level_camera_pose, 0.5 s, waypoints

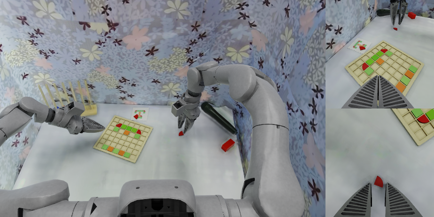R 117 956 701, -11 99 -7, -57 -1 82, 32. L -271 909 662, 66 70 26, 37 0 -93, 0. Camera 998, 1 75 66, 100 -2 0
R529739425489599493443499582032 L432727415566570526537500407000

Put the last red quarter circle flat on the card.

R529745425488599492443500582034 L432727415566571526537500407000
